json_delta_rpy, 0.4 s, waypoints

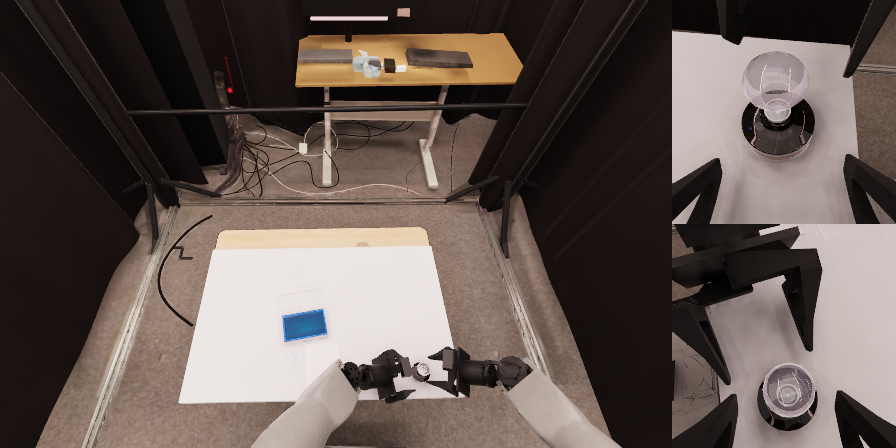R 353 -183 79, 16 75 -64, 98 -21 0, 59. L 348 -126 26, 14 -83 -54, -99 -17 1, 78. Base. Camera 161 60 1037, 57 2 -82, 2 -100 -1

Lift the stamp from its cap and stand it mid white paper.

{"right": {"position": {"x": 1.6, "y": 7.6, "z": -9.1}, "rotation": {"roll": -0.2, "pitch": -0.5, "yaw": -0.7}, "grip": 0.67}, "left": {"position": {"x": 1.0, "y": -11.0, "z": -7.3}, "rotation": {"roll": 0.1, "pitch": 0.3, "yaw": 0.4}, "grip": 0.86}, "base": {"forward": -0.4, "left": 0.3, "turn_left": 0.0}}
